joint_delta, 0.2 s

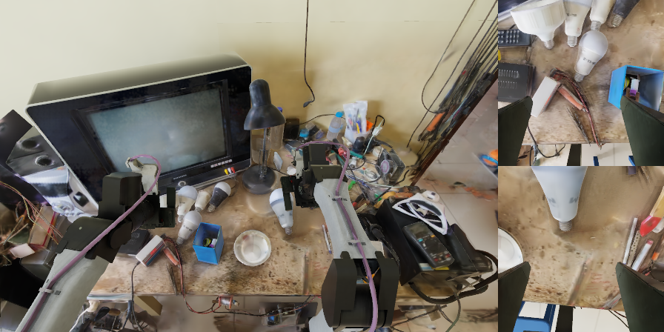R joints -2 91 84 -56 -3 -6, 357 -239 185, 47 4 -88, 8 -100 0, 87. L joints -12 63 71 -47 -7 -5, 299 184 266, 77 -5 -64, -7 -100 0, 87. Camera -76 -58 828, 69 -2 -72, -4 -100 -1

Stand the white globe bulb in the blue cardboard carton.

R516523456579506515500 L446457424594449480500
